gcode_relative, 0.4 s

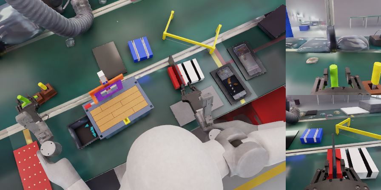R 300 -273 100, 99 -7 -16, -8 -100 -1, 25. L 543 406 115, 98 18 0, 18 -98 0, 39. Camera 90 43 1037, 26 -12 -96, -42 -91 0

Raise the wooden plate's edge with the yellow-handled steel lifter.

T1 G91 G1 X0.0 Y0.0 Z0.0 A0.0 B0.0 C0.0 S25.6
T2 G91 G1 X0.3 Y1.8 Z46.2 A3.1 B3.4 C-15.6 S39.6
